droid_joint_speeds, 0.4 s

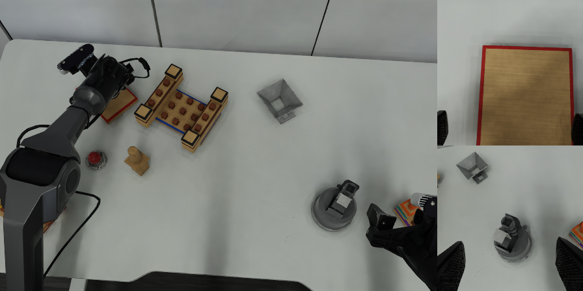R joints -4 44 -41 14 47 -6, 229 -282 266, 71 14 -69, 1 -98 -19, 73. L joints -10 134 -106 31 54 -74, 527 311 55, 31 36 -88, 75 -66 0, 99. Camera 28 -14 943, 40 4 -92, 9 -100 0

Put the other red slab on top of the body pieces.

[0.00, 0.00, 0.00, 0.00, 0.00, 0.00, 0.26, -0.02, 0.09, -0.08, 0.02, -0.01, -0.03, 0.00]
